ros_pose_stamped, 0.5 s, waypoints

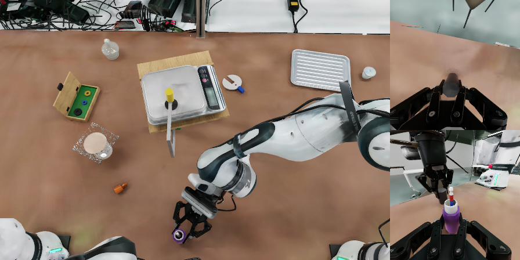R 66 60 48, -75 53 -40, 58 81 -1, 41. L -56 89 58, -1 4 -100, -20 98 4, 40. Camera 3 0 1023, 42 2 -91, 3 -100 -1
right_pose: {position: {x: 0.0660, y: 0.0596, z: 0.0478}, orientation: {x: -0.258, y: -0.796, z: -0.165, w: 0.522}}
right_gripper: {position: 0.0406}
left_pose: {position: {x: -0.0563, y: 0.0886, z: 0.0575}, orientation: {x: 0.099, y: -0.995, z: -0.020, w: 0.003}}
left_gripper: {position: 0.0405}

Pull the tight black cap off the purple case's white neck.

right_pose: {position: {x: 0.0662, y: 0.0598, z: 0.0477}, orientation: {x: -0.258, y: -0.796, z: -0.165, w: 0.522}}
right_gripper: {position: 0.0000}
left_pose: {position: {x: -0.0587, y: 0.0738, z: 0.0497}, orientation: {x: 0.086, y: -0.996, z: 0.001, w: 0.004}}
left_gripper: {position: 0.0000}
